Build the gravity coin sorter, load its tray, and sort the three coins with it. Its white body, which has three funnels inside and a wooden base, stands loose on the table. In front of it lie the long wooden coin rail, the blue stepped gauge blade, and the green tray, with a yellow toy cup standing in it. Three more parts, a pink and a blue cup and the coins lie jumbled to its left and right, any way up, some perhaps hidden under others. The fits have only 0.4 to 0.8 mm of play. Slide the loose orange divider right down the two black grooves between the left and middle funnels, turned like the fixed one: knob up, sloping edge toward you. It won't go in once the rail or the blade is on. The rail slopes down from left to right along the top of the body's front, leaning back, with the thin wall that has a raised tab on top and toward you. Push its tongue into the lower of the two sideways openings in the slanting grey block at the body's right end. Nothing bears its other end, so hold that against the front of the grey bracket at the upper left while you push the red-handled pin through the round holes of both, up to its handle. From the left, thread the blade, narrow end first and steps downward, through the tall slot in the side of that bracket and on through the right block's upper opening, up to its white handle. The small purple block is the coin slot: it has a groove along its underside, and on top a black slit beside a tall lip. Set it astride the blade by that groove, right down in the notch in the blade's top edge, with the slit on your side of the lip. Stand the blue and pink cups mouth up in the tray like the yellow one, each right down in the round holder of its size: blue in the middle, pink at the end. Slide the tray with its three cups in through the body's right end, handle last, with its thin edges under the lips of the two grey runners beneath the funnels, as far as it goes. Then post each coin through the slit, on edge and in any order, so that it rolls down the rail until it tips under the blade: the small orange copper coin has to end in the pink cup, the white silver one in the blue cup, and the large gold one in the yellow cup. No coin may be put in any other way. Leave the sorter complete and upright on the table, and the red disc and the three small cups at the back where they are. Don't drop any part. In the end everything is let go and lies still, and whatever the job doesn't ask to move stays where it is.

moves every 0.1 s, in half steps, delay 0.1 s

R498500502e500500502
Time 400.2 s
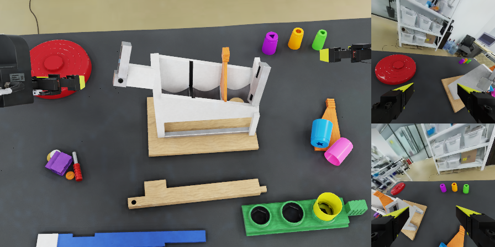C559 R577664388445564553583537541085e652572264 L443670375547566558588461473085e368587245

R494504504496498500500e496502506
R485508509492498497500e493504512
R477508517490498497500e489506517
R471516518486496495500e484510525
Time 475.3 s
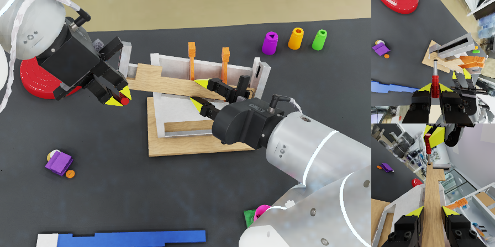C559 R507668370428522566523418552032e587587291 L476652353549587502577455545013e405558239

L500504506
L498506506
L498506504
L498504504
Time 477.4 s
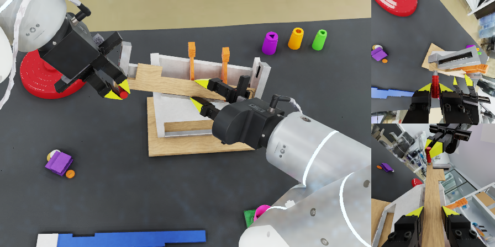C559 R507669370428522566523418552032e587587291 L474655359549587501578455545013e407561245

hold
L498502504
L497504508
L497506508
L497506510
L497506510
L497506510
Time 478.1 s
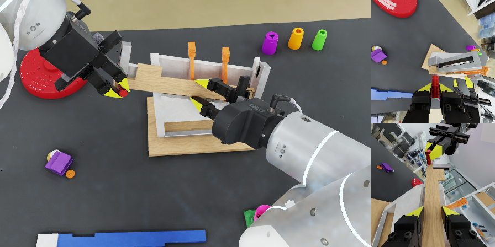C559 R507669370428522566523418552032e587587291 L474656360549587501578455545013e407561246

L498504506
hold
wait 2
L500502500502498502516
L500502500502498502516
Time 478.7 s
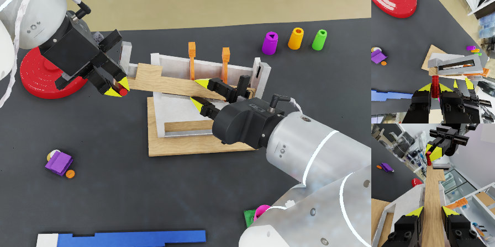C559 R507669370428522566523418552032e587587291 L474657361549587502578455545015e407562247

L500502498500500500511
hold
hold
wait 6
R500500500500500500515
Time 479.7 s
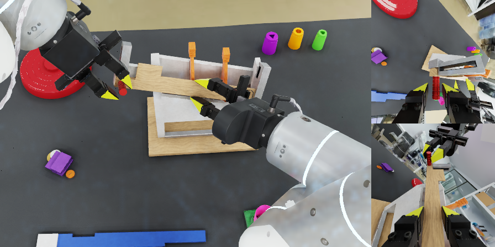C559 R507669370428522566523418552032e587587291 L474657361549587502578455545028e407562247

R500500500500500500515
R500502500500500500511
R500502500
hold
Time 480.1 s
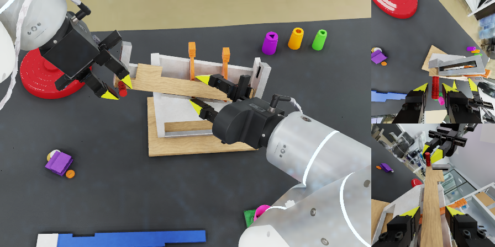C559 R507668370428521566523417552046e587587291 L474657361549587502577455545028e407562246

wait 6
R513492489 L492478499
R526484478 L484458499
R546474471496500500500 L474452498506506500500
R560472468490498499500 L468456496508510503500
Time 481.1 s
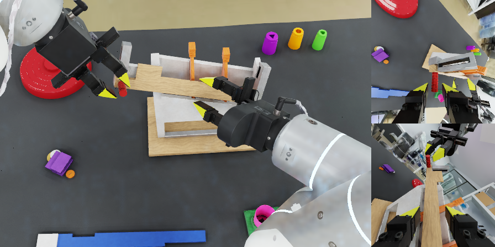C559 R509667368428522566523418552046e588586291 L473655360549587501578456545028e406561245

R586474478474498502500 L465488480512522503531
R607480487462498504500 L464510470518534503531
R634474499458502503500 L463530453518542503518
R648474504454504505500 L461538445518546503500
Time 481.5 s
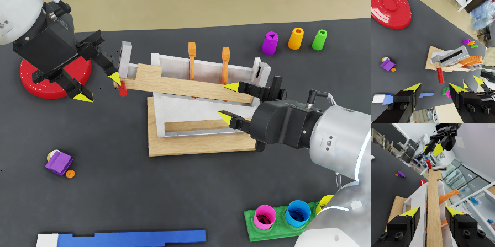C559 R520665362425534557519428567046e610576285 L467651357548588501585454526055e402560240

R634468507463504508500 L467532452514538501500
R619468512472506506500 L473526460512530501500
R598478506474506504500 L476524466512526501500
R586474508478504507500 L480524469510524501500
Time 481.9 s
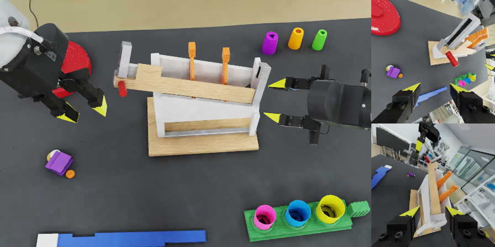C559 R543664360425551542518454587046e653579269 L460657347545589498589455491058e395561235

R580478507480504507500 L476528466512528503500
R564480508484504507500e598566444 L483518477506518500500
R570470509481504509500e582552437 L484520475506518500500
R578472503474500506500 L476530466514532503500
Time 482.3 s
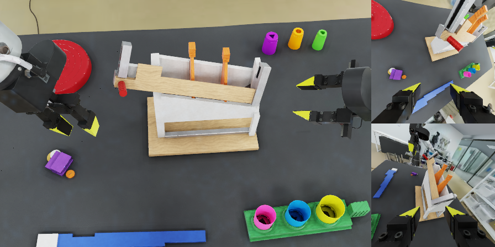C559 R555664359425556534518468593046e675590258 L457662342544590497586457473058e391562232

R588462508469502508500 L469542454516538503500
R589456516473504508500 L463552446518544503500
R585462516476504504500 L460560441520548503500
R569472515480504503500 L460566437520548501500
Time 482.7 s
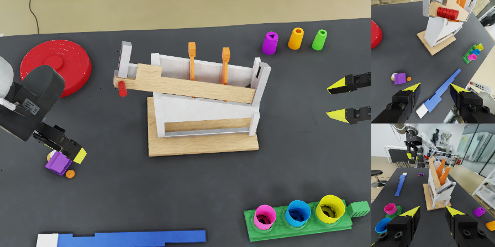C559 R570662357422561518516492598046e684595248 L450670334540591497573466441058e386563227

R553478515488504503500 L458570435520550501500
R529488510 L458576433518550503500
R514494507 L460578433518548503500
L460580435518546503500
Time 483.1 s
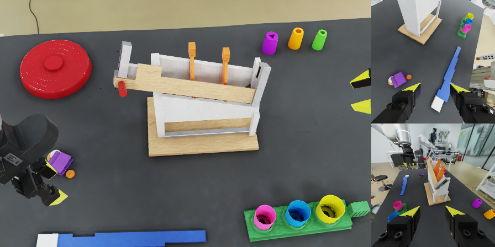C559 R578659359422561514518500598046e686595244 L442683323537593498544480412058e380565222

L460580435518546503500
L464572442514540503500
L469562446510532503500
L477548460508524501500
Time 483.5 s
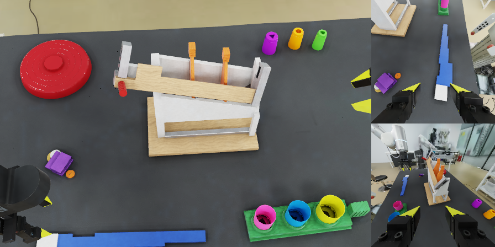C559 R578659359422561514518500598046e686595244 L435697313534594500512495401058e376567220

L482538467506516500500
L489522479502508502500
L495510488
L496502498
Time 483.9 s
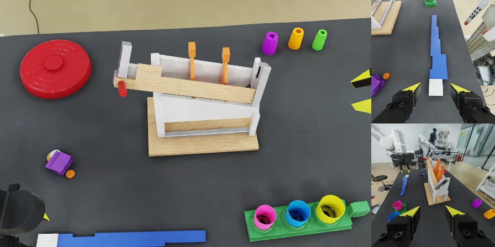C559 R578659359422561514518500598046e686595244 L433702308533594500502499400058e375568219

hold
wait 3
L500518500
L504530500
L506538494
